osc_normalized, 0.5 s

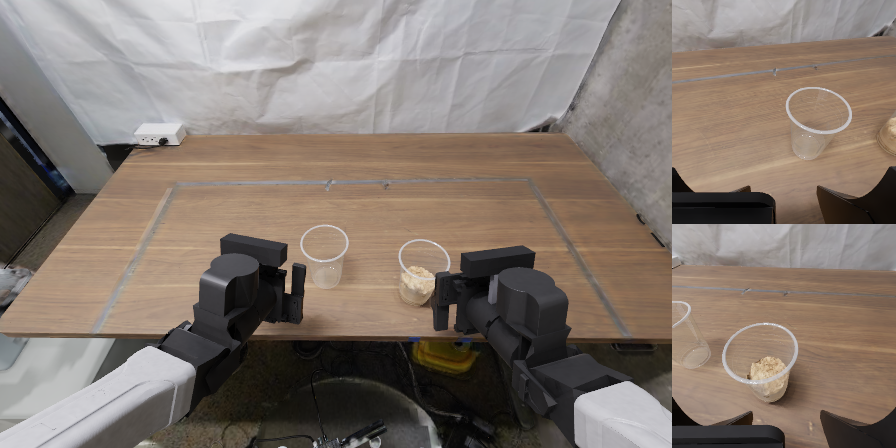R 322 -180 97, 88 15 -46, 16 -99 -2, 74. L 343 129 96, 85 -24 -47, -26 -97 2, 74. Camera 21 21 618, 69 1 -73, 0 -100 -1

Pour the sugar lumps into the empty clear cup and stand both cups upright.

[0.018, 0.096, -0.254, 0.023, -0.169, 0.100, -0.99, 0.092, -0.177, -0.247, -0.027, -0.167, -0.139, -1.00]
